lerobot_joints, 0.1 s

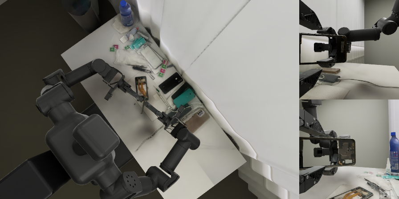R joints -23 -25 26 -78 -67 84 55, 299 9 154, -26 96 0, 0 0 -100, 73. L joints 10 25 -4 -99 -87 -66 21, 295 23 153, 27 -96 -1, 0 1 -100, 91. Camera 297 -41 1500, 3 4 -100, 81 -59 0
{"right_j1.pos": -23.4, "right_j2.pos": -25.5, "right_j3.pos": 26.0, "right_j4.pos": -77.7, "right_j5.pos": -66.5, "right_j6.pos": 84.2, "right_j7.pos": 55.3, "right_grip.pos": 68, "left_j1.pos": 10.1, "left_j2.pos": 24.9, "left_j3.pos": -3.6, "left_j4.pos": -98.7, "left_j5.pos": -86.9, "left_j6.pos": -66.0, "left_j7.pos": 21.3, "left_grip.pos": 84}

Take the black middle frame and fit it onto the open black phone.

{"right_j1.pos": -23.4, "right_j2.pos": -25.5, "right_j3.pos": 26.0, "right_j4.pos": -77.7, "right_j5.pos": -66.5, "right_j6.pos": 84.2, "right_j7.pos": 55.3, "right_grip.pos": 58, "left_j1.pos": 10.0, "left_j2.pos": 24.6, "left_j3.pos": -3.8, "left_j4.pos": -98.7, "left_j5.pos": -87.4, "left_j6.pos": -65.7, "left_j7.pos": 21.8, "left_grip.pos": 60}
